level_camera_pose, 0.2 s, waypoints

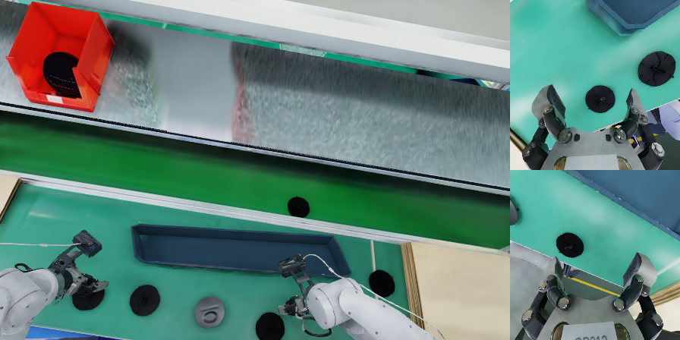R 226 910 148, -9 98 16, 93 2 38, 115. L -353 936 222, 25 87 44, 83 5 -56, 114. Camera 1016, 10 84 53, 99 -11 0
R557728287491598516593502538115 L412734306525587544583505444114

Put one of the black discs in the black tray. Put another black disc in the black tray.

R551733282493599511592502540114 L410737302522591535580503441114
